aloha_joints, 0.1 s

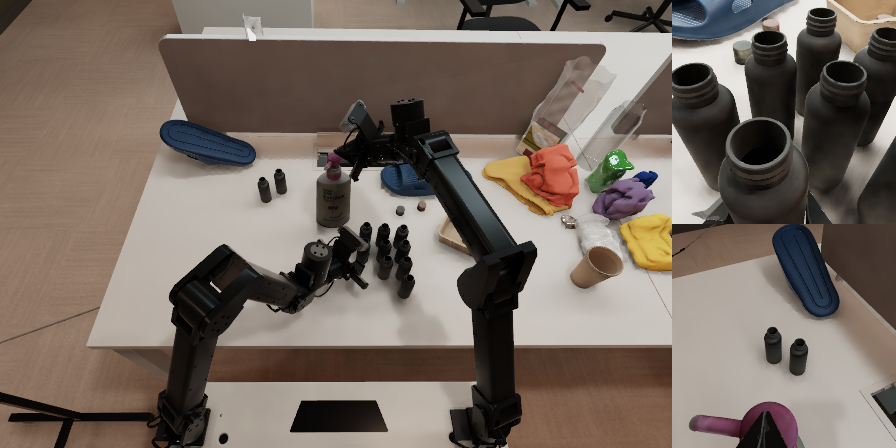R joints 20 125 131 -39 -40 -25, 513 2 276, 36 82 -44, 91 -40 0, 0. L joints -39 119 53 46 6 4, 386 -60 48, 62 -70 -36, -75 -67 2, 30. Camera -85 21 863, 57 -2 -82, 0 -100 2
[-0.684, 2.078, 0.926, 0.803, 0.112, 0.076, 0.35, 0.350, 2.186, 2.289, -0.685, -0.704, -0.435, 0.00]

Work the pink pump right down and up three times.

[-0.686, 2.139, 0.935, 0.888, 0.126, 0.086, 0.00, 0.350, 2.186, 2.289, -0.685, -0.704, -0.435, 0.00]
